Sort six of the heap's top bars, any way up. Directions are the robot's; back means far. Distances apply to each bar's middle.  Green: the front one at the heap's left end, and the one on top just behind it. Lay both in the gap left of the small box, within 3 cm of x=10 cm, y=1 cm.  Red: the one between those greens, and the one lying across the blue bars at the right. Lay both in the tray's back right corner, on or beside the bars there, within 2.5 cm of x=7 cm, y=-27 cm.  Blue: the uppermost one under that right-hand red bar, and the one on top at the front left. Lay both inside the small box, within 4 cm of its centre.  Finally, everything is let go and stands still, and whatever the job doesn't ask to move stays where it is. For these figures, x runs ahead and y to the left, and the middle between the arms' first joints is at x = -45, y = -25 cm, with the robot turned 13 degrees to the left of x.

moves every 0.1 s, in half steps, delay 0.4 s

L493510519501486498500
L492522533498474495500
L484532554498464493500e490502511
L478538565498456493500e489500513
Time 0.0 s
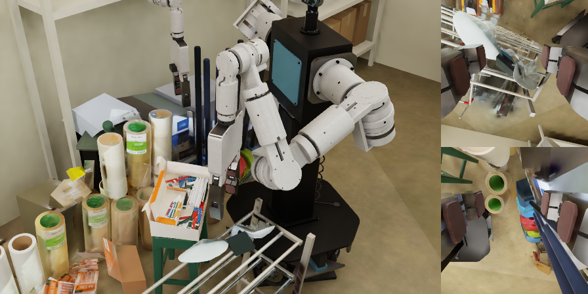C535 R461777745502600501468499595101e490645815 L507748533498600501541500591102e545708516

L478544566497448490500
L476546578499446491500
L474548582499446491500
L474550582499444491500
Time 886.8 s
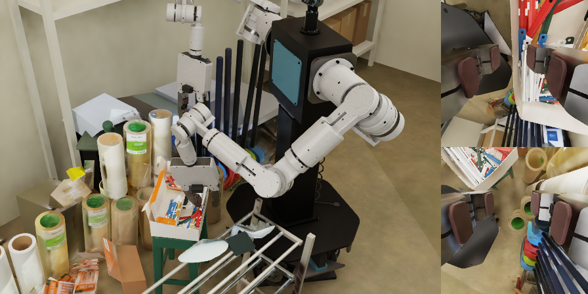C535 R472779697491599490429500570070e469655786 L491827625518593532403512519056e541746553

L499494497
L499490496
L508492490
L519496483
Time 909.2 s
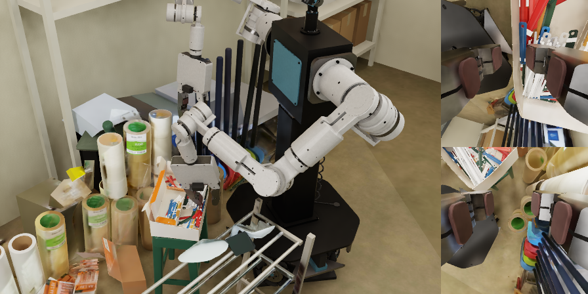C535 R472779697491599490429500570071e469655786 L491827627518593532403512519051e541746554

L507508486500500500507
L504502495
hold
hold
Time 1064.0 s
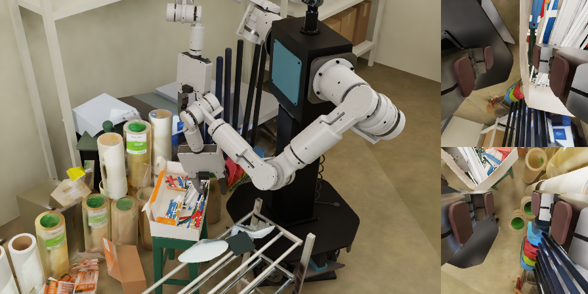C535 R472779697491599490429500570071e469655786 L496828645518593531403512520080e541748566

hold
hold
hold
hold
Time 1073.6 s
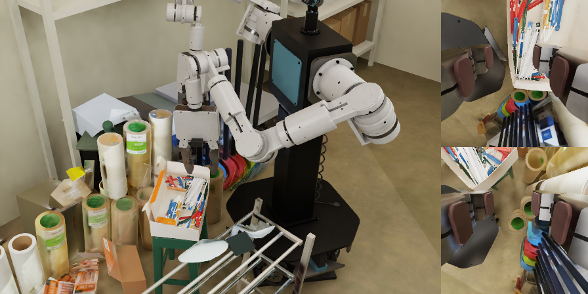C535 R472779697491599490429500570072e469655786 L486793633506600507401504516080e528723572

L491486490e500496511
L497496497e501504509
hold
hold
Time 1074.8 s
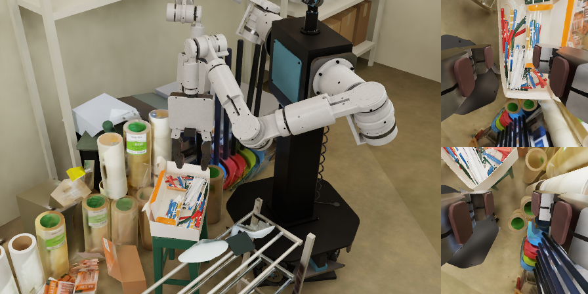C535 R472779697491599490429500570071e469655786 L478780622499600494401500515080e525711575

hold
hold
hold
hold
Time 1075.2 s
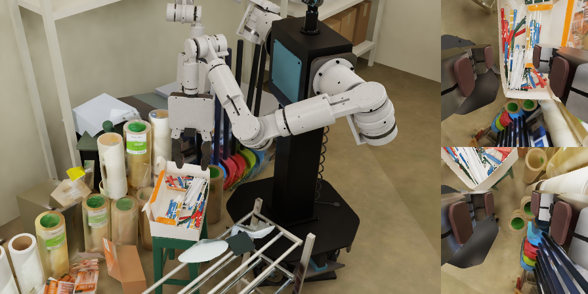C535 R472779697491599490429500570070e469655786 L478780622499600494401500515080e525711575

hold
hold
hold
hold
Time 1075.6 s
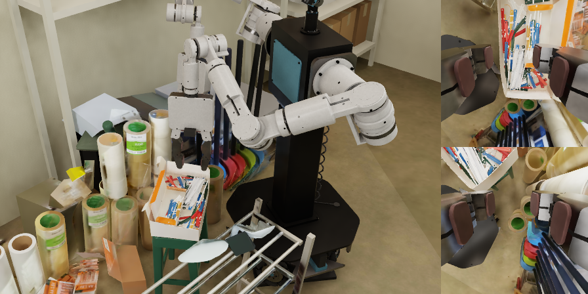C535 R472779697491599490429500570070e469655786 L478780622499600494401500515080e525711575

hold
hold
hold
hold
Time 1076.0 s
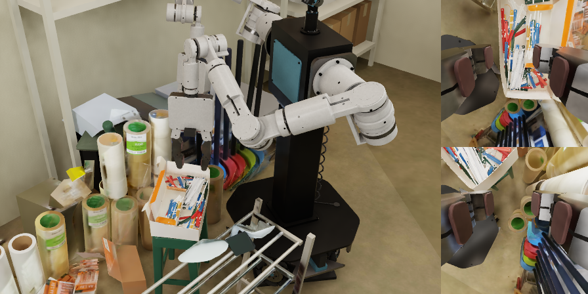C535 R472779697491599490429500570071e469655786 L478780622499600494401500515080e525711575

hold
hold
hold
hold
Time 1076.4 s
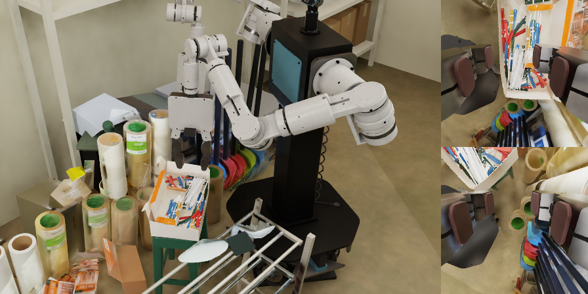C535 R472779697491599490429500570070e469655786 L478780622499600494401500515080e525711575

hold
hold
hold
hold
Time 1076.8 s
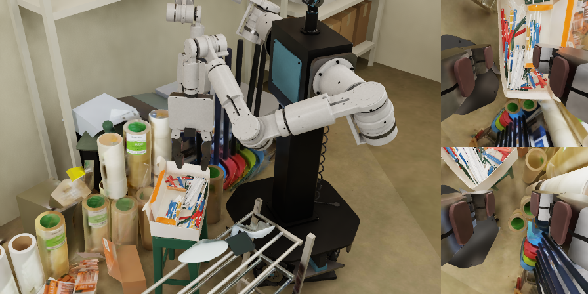C535 R472779697491599490429500570070e469655786 L478780622499600494401500515080e525711575

hold
hold
hold
hold
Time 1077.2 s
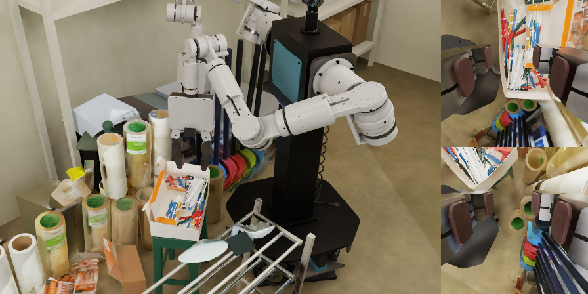C535 R472779697491599490429500570071e469655786 L478780622499600494401500515080e525711575

hold
hold
hold
hold
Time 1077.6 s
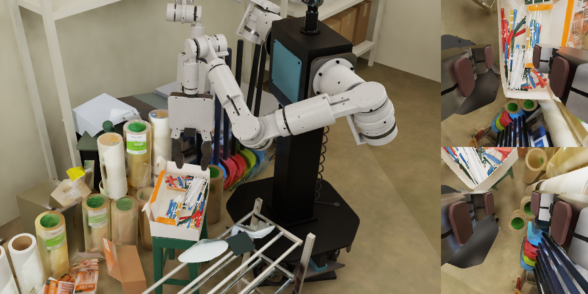C535 R472779697491599490429500570070e469655786 L478780622499600494401500515080e525711575

hold
hold
hold
hold
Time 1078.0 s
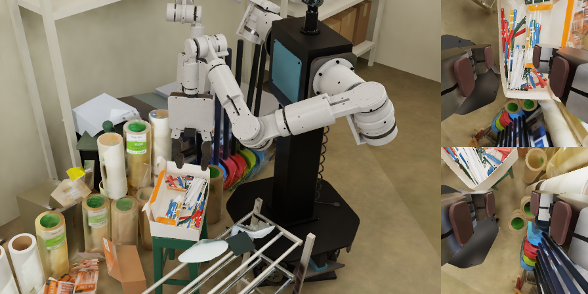C535 R472779697491599490429500570070e469655786 L478780622499600494401500515080e525711575

hold
hold
hold
hold
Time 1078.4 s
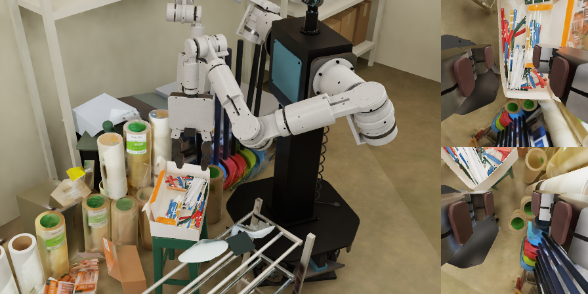C535 R472779697491599490429500570071e469655786 L478780622499600494401500515080e525711575

hold
hold
hold
hold
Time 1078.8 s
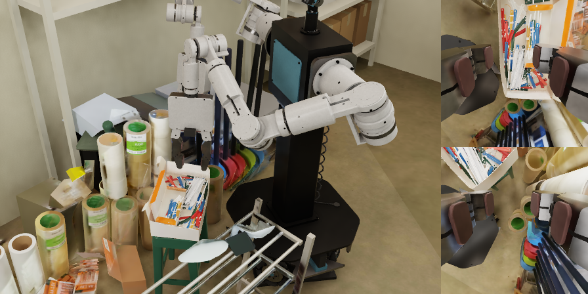C535 R472779697491599490429500570070e469655786 L478780622499600494401500515080e525711575

L509526510508500496500
L518552521515502493500
L528580529525502490500
L534594536529500489500
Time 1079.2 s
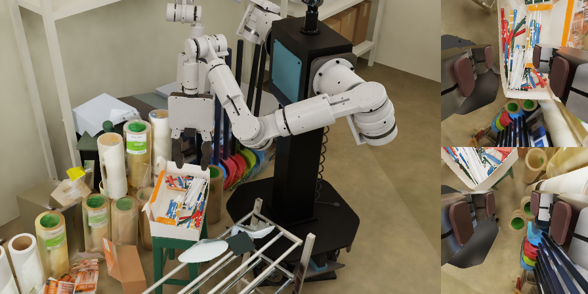C535 R472779697491599490429500570070e469655786 L478780622499600494401500515080e525712575

L537606533528500489500
L535610532528500489500
L524602517518500492500
L511594504506500496500e527546480
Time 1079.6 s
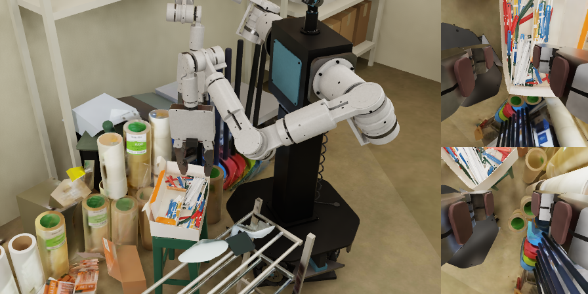C535 R472779697491599490429500570071e469655786 L482792627504600507401503516080e528722570

L504570499
L503550497
L503524499
L503508499
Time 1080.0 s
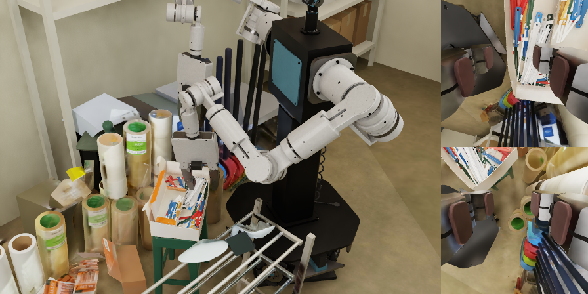C535 R472779697491599490429500570070e469655786 L487814633510597523402506517080e536739562

hold
hold
hold
hold
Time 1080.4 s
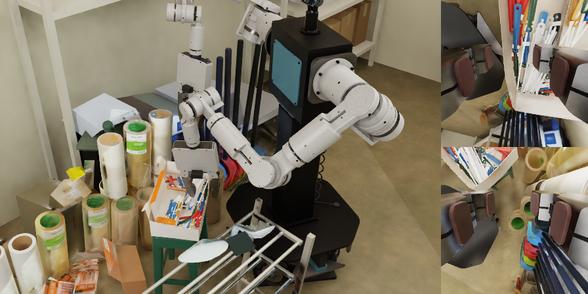C535 R472779697491599490429500570070e469655786 L487822633510597523402506517080e538743561

hold
hold
hold
hold
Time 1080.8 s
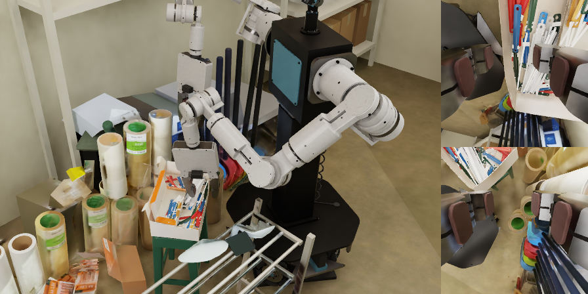C535 R472779697491599490429500570071e469655786 L487822633510597523402506517080e538743561

hold
hold
hold
hold
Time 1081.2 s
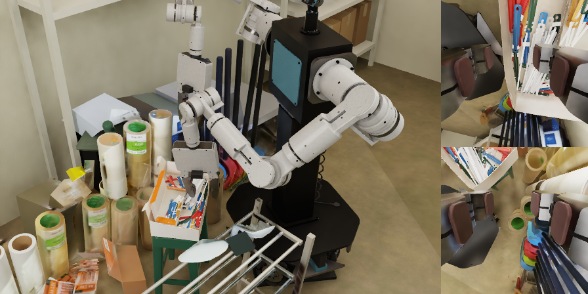C535 R472779697491599490429500570070e469655786 L487822633510597523402506517080e538743561

hold
hold
hold
hold
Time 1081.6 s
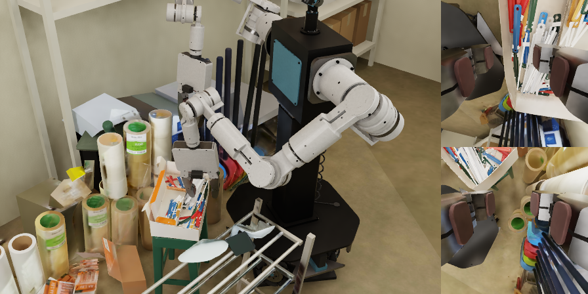C535 R472779697491599490429500570070e469655786 L487822633510597523402506517080e538743561

hold
hold
hold
hold
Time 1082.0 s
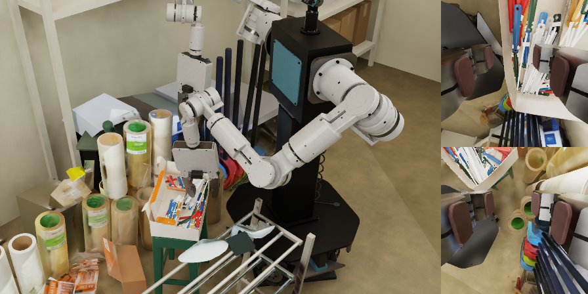C535 R472779697491599490429500570071e469655786 L487822633510597523402506517080e538743561

hold
hold
hold
hold
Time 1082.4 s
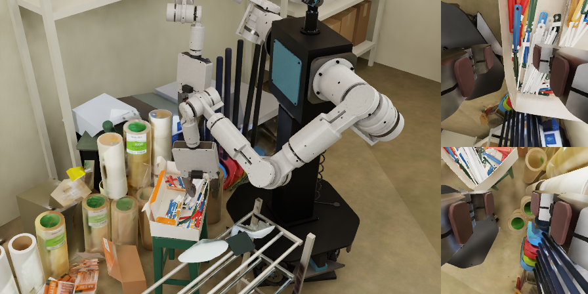C535 R472779697491599490429500570070e469655786 L487822633510597523402506517080e538743561

hold
hold
hold
hold
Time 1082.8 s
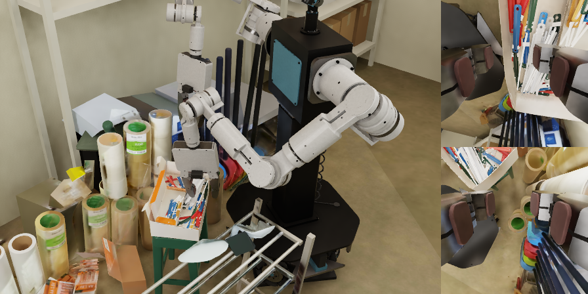C535 R472779697491599490429500570070e469655786 L487822633510597523402506517080e538743561

hold
hold
hold
hold
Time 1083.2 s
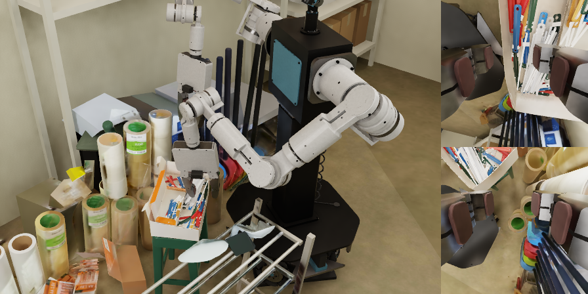C535 R472779697491599490429500570071e469655786 L487822633510597523402506517080e538743561

hold
hold
hold
hold
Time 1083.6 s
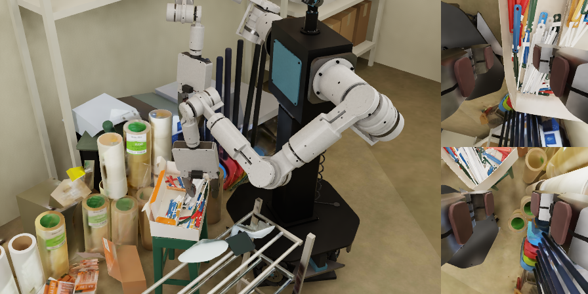C535 R472779697491599490429500570070e469655786 L487822633510597523402506517080e538743561

hold
hold
hold
hold
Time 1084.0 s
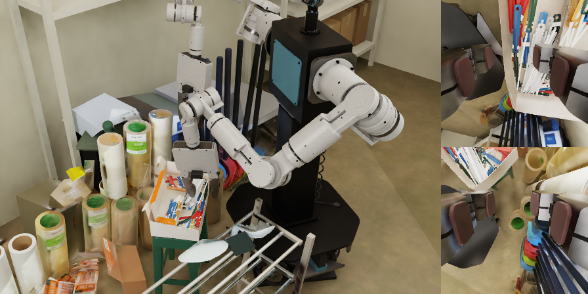C535 R472779697491599490429500570070e469655786 L487822633510597523402506517080e538743561

hold
hold
hold
hold
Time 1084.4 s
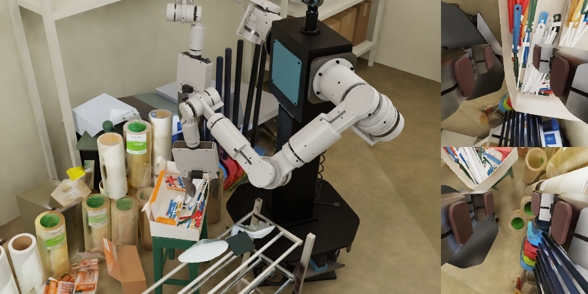C535 R472779697491599490429500570071e469655786 L487822633510597523402506517080e538743561

hold
hold
hold
hold
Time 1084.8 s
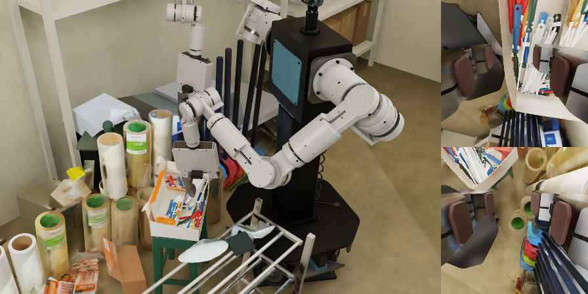C535 R472779697491599490429500570070e469655786 L487822633510597523402506517080e538743561

hold
hold
L500504500
L498506499
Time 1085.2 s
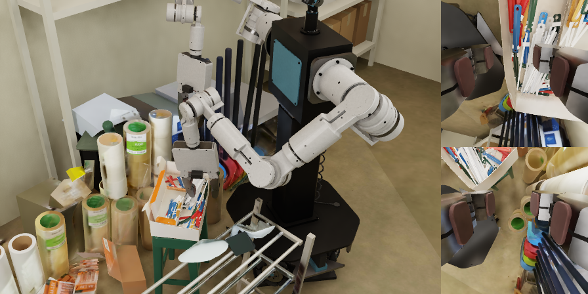C535 R472779697491599490429500570070e469655786 L487822633510597523402506517080e538743561

L498504499
L498504499
L498504499
hold
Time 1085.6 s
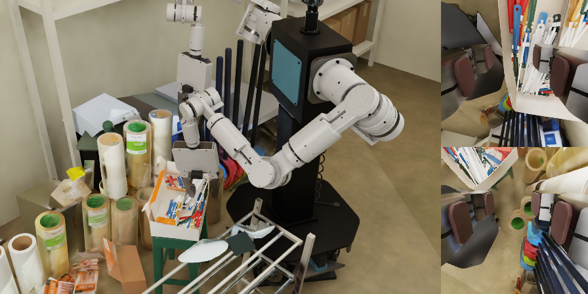C535 R472779697491599490429500570071e469655786 L487822633510597523402506518080e538743561

L500504500
L500506500e505510508
L500506500e505510508
L501504503
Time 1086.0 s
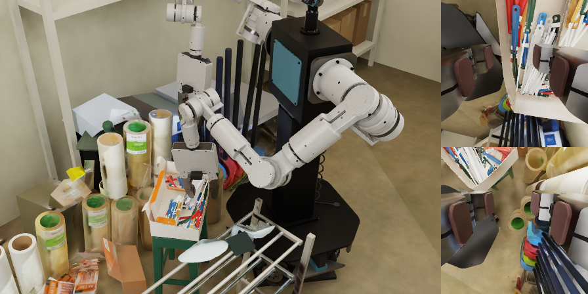C535 R472779697491599490429500570070e469655786 L487823633510597523402506518080e538743561

L499504502
hold
L500502500
L500504500
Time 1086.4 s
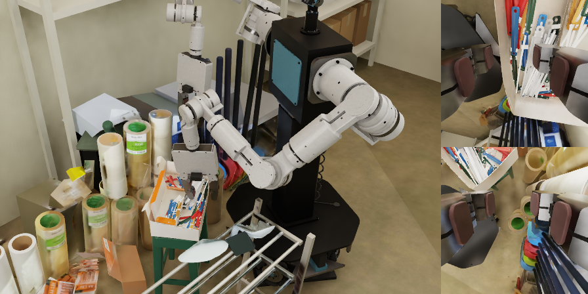C535 R472779697491599490429500570070e469655786 L487824633510597523402506518080e539744562

L500506500
L500504500
L500504500
L500504500
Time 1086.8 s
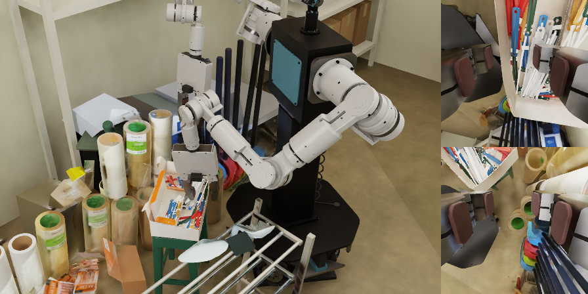C535 R472779697491599490429500570071e469655786 L487825633510597523402506518080e539744562

L500504500
L500506500
L500506500
L502504501
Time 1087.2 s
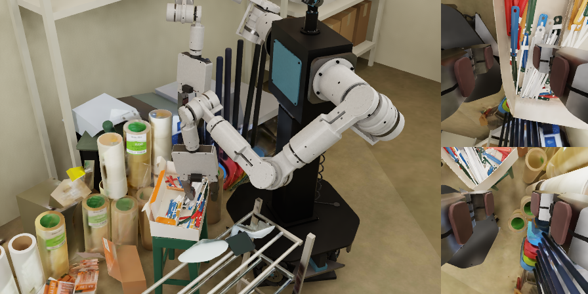C535 R472779697491599490429500570070e469655786 L487826633510597523402506518080e539745562

L500504500
L500504500
L500504500
L500500500
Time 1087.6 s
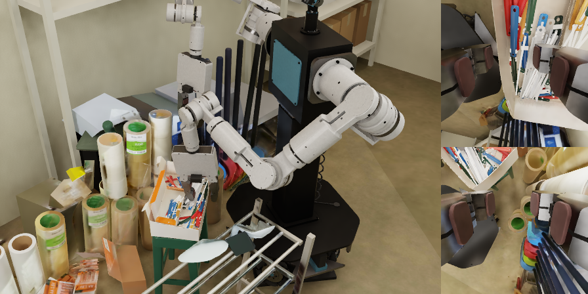C535 R472779697491599490429500570070e469655786 L487827633510597523402506518080e539745562

hold
hold
L500498500
L501496498
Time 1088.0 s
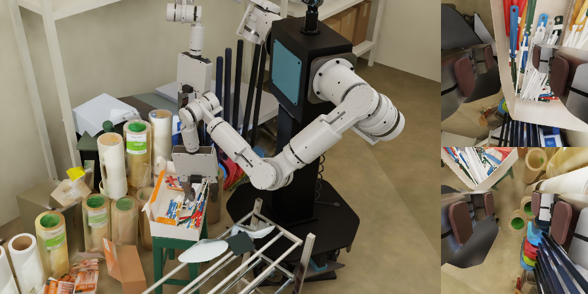C535 R472779697491599490429500570071e469655786 L486827633510597523402506518079e539745562

L501494498
hold
hold
L503500499
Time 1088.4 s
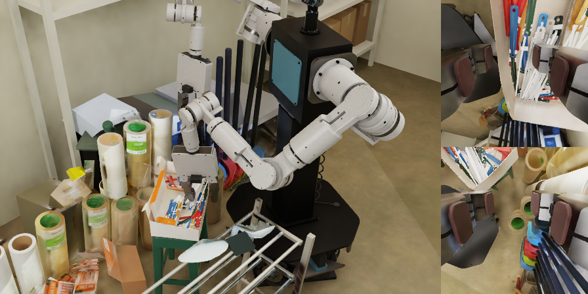C535 R472779697491599490429500570070e469655786 L486827633510597523402506518080e539745562

hold
L505500498
L505502498
L504504499
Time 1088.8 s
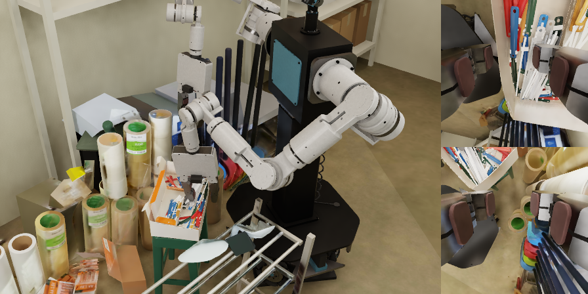C535 R472779697491599490429500570070e469655786 L487827633510597523402506518080e539745562

L504504499
L505502498
L505500498
L505500498
